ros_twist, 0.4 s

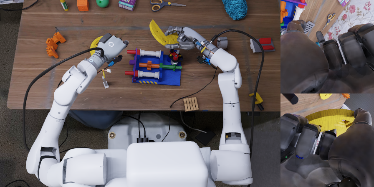R 541 -79 242, -11 90 -43, -96 2 29, 53, tips -62 -138 232, -61 -202 232, -25 -142 130, -7 -151 124, 12 -154 121. L 488 120 261, 37 -7 -92, 85 -36 37, 28, tips -53 146 226, -54 183 227, -20 146 129, -1 148 123, 18 153 118. Camera -14 54 1279, 29 -1 -96, -2 -100 0

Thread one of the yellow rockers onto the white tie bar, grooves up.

right_twist: {linear: {x: 0.004, y: 0.111, z: 0.000}, angular: {x: 0.36, y: 0.03, z: 0.37}}
right_gripper: {position: 0.010}
right_thumb: {thumb_x: 0.000, thumb_y: 0.000, thumb_z: 0.000}
right_index: {index_x: 0.000, index_y: 0.000, index_z: 0.000}
right_middle: {middle_x: 0.000, middle_y: 0.000, middle_z: 0.000}
right_ring: {ring_x: 0.000, ring_y: 0.000, ring_z: 0.000}
right_little: {little_x: 0.000, little_y: 0.000, little_z: 0.000}
left_twist: {linear: {x: 0.037, y: -0.052, z: 0.050}, angular: {x: -0.11, y: -0.23, z: -0.47}}
left_gripper: {position: 0.031}
left_thumb: {thumb_x: 0.000, thumb_y: 0.000, thumb_z: 0.000}
left_index: {index_x: 0.000, index_y: 0.000, index_z: 0.000}
left_middle: {middle_x: 0.000, middle_y: 0.000, middle_z: 0.000}
left_ring: {ring_x: 0.000, ring_y: 0.000, ring_z: 0.000}
left_little: {little_x: 0.000, little_y: 0.000, little_z: 0.000}
